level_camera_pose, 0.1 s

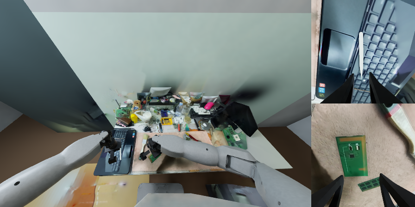R -7 738 196, -2 100 1, -57 -2 82, 56. L -282 703 200, 1 100 -1, -95 0 -31, 24. Base. Camera 801, 0 72 69, 100 0 0
R498684299498600501443498582056 L429676300501600499405500469024 B500500500

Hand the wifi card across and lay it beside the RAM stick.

R504686303500600501446499584057
